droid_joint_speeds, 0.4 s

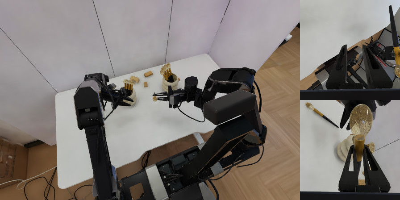R joints 36 128 -35 -82 29 -50, 335 11 199, 41 90 -14, 68 -19 71, 13. L joints -11 140 -108 59 -46 -17, 384 136 147, -15 -70 -70, 16 -71 68, 27. Camera -44 193 802, 51 -21 -83, -37 -93 0

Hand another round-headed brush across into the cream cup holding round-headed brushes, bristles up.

[-0.25, -0.13, 0.01, 0.12, -0.08, 0.47, 1.00, 0.10, -0.20, 0.36, -0.30, 0.42, 0.26, 0.71]
